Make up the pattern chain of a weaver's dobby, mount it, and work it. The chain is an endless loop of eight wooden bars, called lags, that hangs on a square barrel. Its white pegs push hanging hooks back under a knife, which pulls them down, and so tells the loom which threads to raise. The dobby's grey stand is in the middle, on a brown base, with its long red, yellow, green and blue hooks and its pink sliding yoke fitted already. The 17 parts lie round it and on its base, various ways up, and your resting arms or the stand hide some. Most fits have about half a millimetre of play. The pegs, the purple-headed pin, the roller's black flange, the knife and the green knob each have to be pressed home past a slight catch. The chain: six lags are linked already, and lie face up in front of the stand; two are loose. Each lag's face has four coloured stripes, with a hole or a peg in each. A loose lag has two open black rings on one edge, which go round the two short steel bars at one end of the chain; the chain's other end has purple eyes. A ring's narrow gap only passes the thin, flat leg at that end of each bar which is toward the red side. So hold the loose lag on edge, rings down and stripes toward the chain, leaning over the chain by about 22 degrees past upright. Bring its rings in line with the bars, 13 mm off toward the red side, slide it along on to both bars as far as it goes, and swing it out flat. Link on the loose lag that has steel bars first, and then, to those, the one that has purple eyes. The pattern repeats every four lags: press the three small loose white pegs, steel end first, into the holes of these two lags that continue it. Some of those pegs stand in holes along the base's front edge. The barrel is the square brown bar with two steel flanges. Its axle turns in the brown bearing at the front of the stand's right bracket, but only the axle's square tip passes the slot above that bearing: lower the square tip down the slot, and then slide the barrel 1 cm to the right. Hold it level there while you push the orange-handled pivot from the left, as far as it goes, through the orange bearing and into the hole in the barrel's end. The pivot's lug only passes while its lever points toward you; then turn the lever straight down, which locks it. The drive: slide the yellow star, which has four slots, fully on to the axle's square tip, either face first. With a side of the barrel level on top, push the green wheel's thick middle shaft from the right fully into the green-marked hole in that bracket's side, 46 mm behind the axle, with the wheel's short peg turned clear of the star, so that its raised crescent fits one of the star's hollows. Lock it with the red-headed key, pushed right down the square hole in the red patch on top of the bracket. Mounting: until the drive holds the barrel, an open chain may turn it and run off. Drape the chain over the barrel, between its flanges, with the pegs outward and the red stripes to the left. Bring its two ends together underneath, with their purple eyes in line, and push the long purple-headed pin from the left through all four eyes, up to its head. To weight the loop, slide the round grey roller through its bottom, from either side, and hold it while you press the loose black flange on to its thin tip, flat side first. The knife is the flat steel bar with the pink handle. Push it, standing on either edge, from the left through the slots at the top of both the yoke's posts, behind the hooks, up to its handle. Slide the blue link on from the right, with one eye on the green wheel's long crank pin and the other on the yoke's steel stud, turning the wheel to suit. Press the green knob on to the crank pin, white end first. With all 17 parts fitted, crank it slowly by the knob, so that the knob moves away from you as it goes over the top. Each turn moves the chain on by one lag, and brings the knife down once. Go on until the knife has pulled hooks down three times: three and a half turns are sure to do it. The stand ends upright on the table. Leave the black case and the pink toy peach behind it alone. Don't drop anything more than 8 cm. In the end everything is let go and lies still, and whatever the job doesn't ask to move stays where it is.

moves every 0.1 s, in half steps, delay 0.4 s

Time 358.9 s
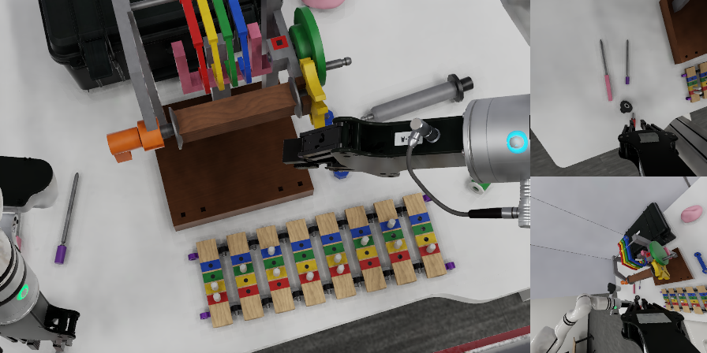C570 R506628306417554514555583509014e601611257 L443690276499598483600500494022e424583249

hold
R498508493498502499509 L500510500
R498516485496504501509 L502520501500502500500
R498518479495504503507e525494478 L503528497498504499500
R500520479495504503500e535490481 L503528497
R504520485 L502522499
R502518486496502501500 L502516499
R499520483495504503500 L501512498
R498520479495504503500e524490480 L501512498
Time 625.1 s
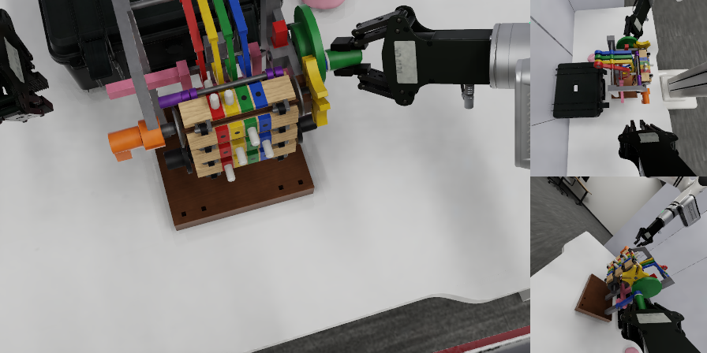C570 R517650340409536520483423562020e612598280 L452634321515599507529502404018e434570267

R503486490
R502482494
R501482496
R500480500
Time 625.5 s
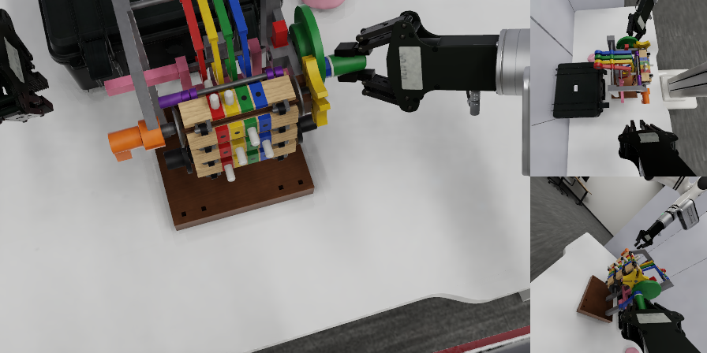C570 R518648338409537520483423562020e615597278 L452634321515599507529502404018e434570267

R499478502
R499476504
R498476506
R497478510
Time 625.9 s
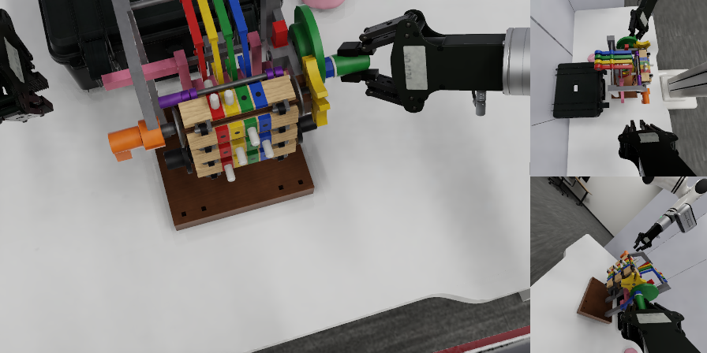C570 R519645337409537519482424562020e617596277 L452634321515599507529502404018e434570267

R495478511
R494478513
R494480513
R494482515
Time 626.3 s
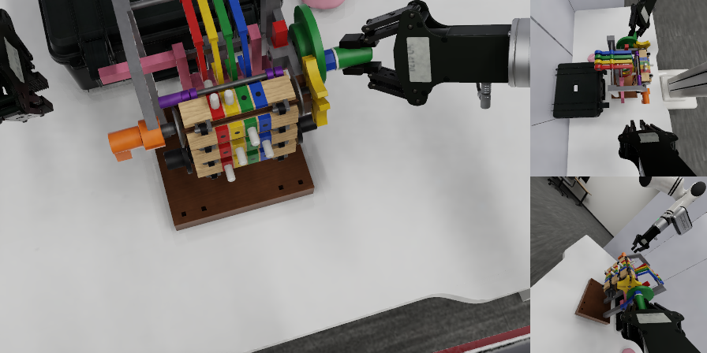C570 R519642337409537519482424562020e619594277 L452634321515599507529502404018e434570267

R493484517
R493486517
R495488517
R495492517
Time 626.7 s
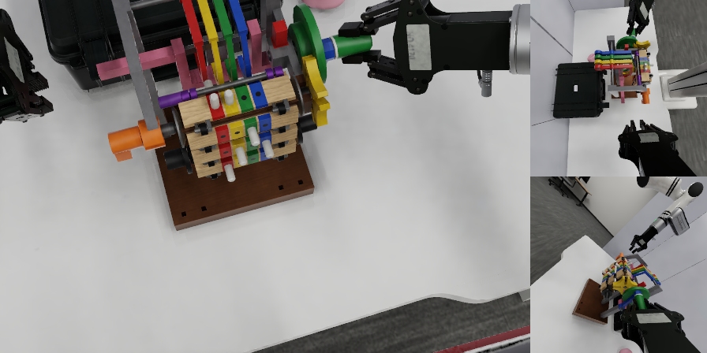C570 R518640339409537519482424562020e619593279 L452634321515599507529502404018e434570267

R493494519
R494498521
R495500519
R495504517
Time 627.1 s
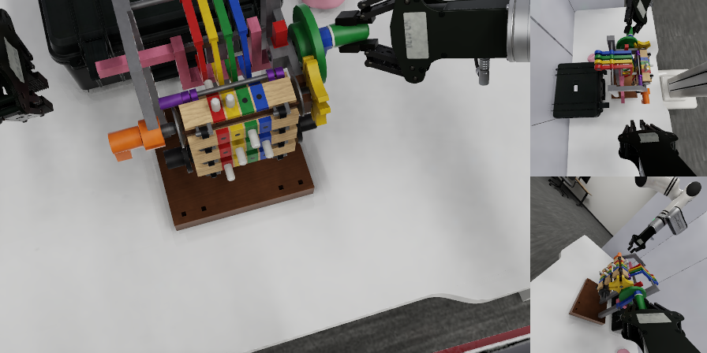C570 R517638341409537519482424562020e618592281 L452634321515599507529502404018e434570267

R495506517
R495508517
R494510515
R495512511
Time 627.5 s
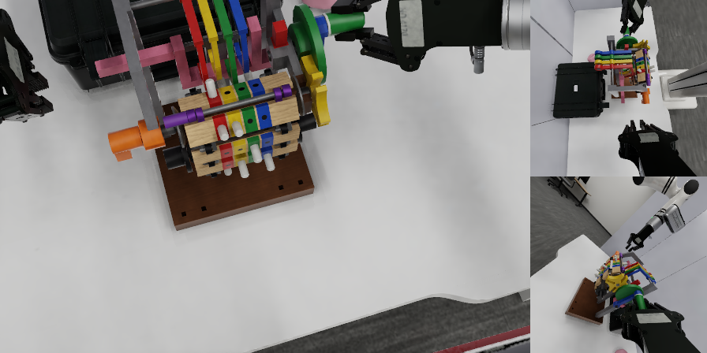C570 R517638344409536519482424562020e616592283 L452634321515599507529502404018e434570267

R495512509
R496512507
R496514507
R497514503
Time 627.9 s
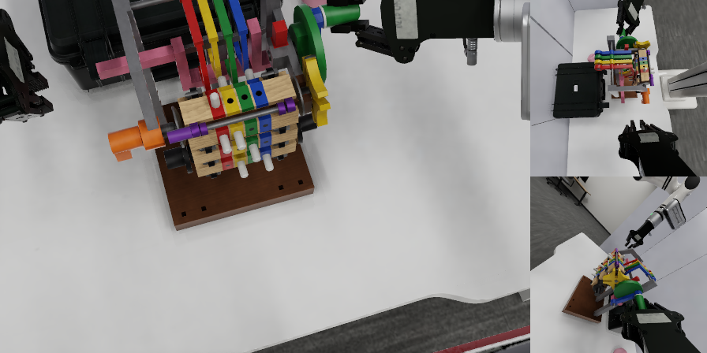C570 R516640347409536519483423562020e613593285 L452634321515599507529502404018e434570267

R498514501
R498514499
R498514499
R499512498
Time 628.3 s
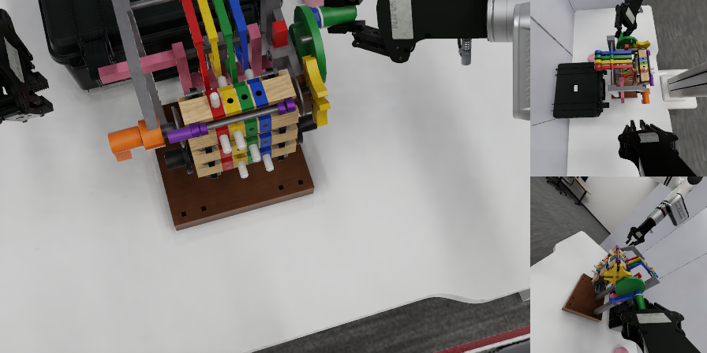C570 R515643348409536520483423562020e610594286 L452634321515599507529502404018e434570267

R499512496
R499506496
R499506496
R502508494
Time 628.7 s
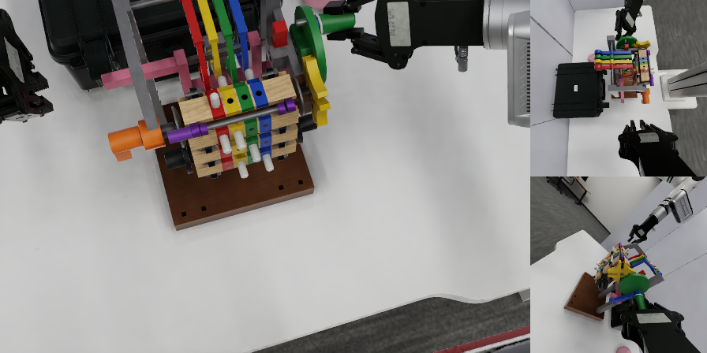C570 R515646348409537519482423562020e609595286 L452634321515599507529502404018e434570267

R502508494
R502506492
R502506492
R502506492
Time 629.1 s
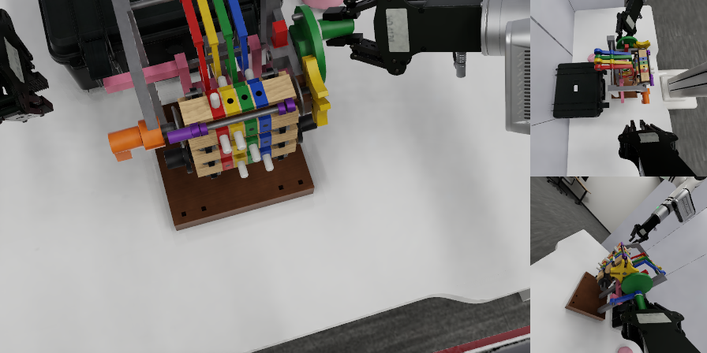C570 R515647347409536520483423562020e608596286 L452634321515599507529502404018e434570267

R500506494
R502504494e503496503
R502504494
R502500494
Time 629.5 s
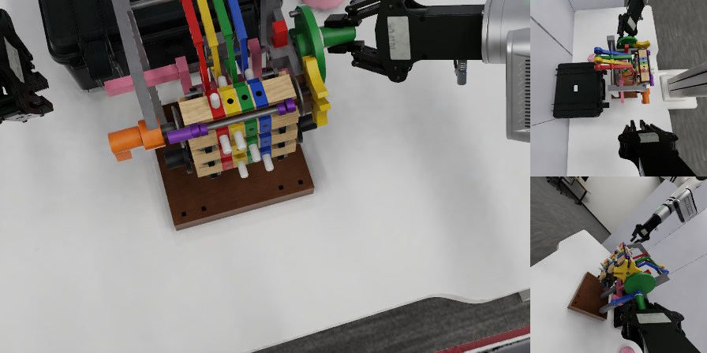C570 R516649346409536520483423562020e608596285 L452634321515599507529502404018e434570267

R501500496
R502502494
R502502494
R502502492
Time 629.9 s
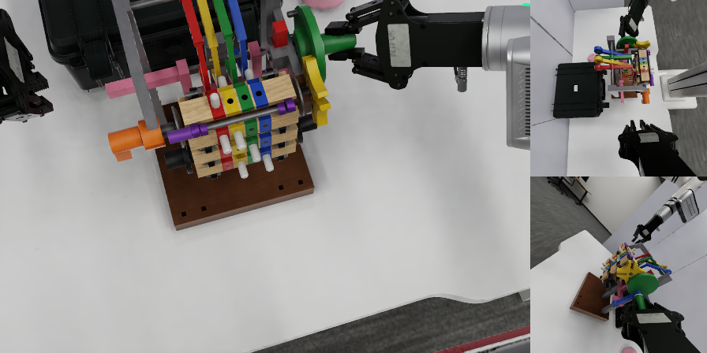C570 R516650345409536519483423562020e609596284 L452634321515599507529502404018e434570267

R502502492
R502502492
R502500494
hold
